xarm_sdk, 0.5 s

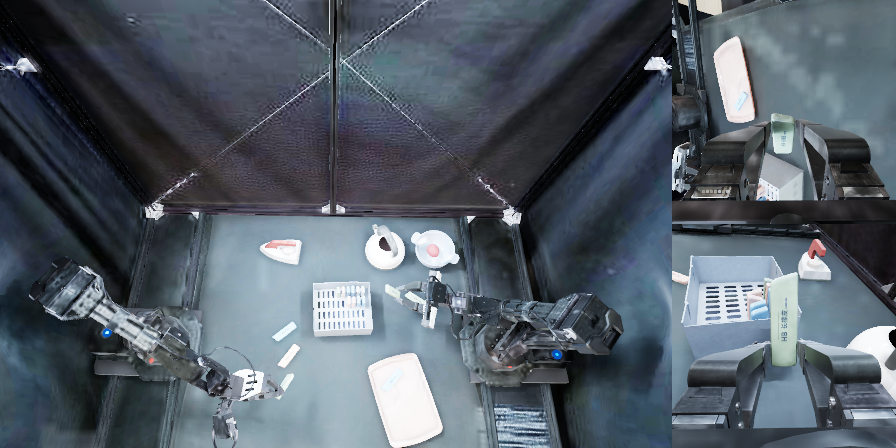R 127 -186 109, 25 90 -36, 97 -22 12, 20. L -138 131 163, -16 -67 -73, -3 74 -67, 20. Camera -211 -2 1252, 44 0 -90, 1 -100 1
right.set_servo_cartesian([127.4, -185.8, 109.3, 161.5, -67.8, 94.6])
right.set_gripper_position(281)
left.set_servo_cartesian([-137.8, 131.4, 163.1, -137.3, -8.1, 175.1])
left.set_gripper_position(279)

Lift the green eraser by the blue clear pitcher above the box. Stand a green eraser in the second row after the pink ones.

right.set_servo_cartesian([113.1, -144.4, 114.2, 170.3, -81.3, 97.7])
right.set_gripper_position(0)
left.set_servo_cartesian([-90.3, 94.7, 175.8, -133.8, -24.7, 190.9])
left.set_gripper_position(0)
